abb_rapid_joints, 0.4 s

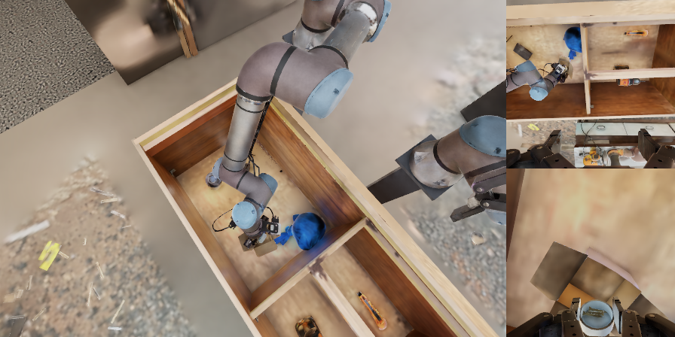R joints 115 -15 76 -153 -76 -86, 562 169 85, -7 24 -97, -93 -36 -2, 41. L joints 72 -126 113 -103 -82 -15, 375 368 810, 47 0 -89, 1 100 0, 88. Camera 624 210 1145, -18 -27 -94, -83 56 0
T_ROB_R: MoveAbsJ [115.1,-15.3,76.0,-152.9,-75.9,-85.6], vmax, fine, tool0;
T_ROB_R: g_MoveTo 41.2;
T_ROB_L: MoveAbsJ [71.9,-125.9,112.9,-103.0,-81.7,-15.1], vmax, fine, tool0;
T_ROB_L: g_MoveTo 87.6;

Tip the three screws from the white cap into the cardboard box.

T_ROB_R: MoveAbsJ [105.7,-8.0,74.4,-153.8,-49.0,-95.6], vmax, fine, tool0;
T_ROB_R: g_MoveTo 1.7;
